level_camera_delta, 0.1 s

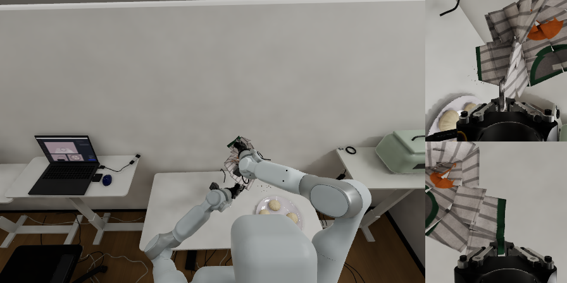R 124 783 775, -7 37 93, -80 -58 17, 12. L 165 1047 642, 60 56 57, 41 -83 38, 12. Camera 1356, -1 72 70, 100 2 0

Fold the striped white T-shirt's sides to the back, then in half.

R499504501499500502488 L483501492506512515488
